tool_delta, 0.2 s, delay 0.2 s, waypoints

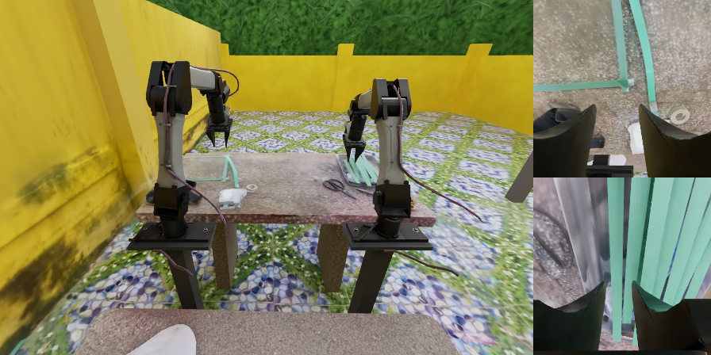R 391 412 939, 3 98 19, 99 -1 -11, 28. L -194 319 890, 0 95 32, 100 1 -1, 46. Camera 469, 0 48 88, 100 0 0

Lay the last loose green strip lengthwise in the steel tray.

R510502432500521501501 L500500500500500500500
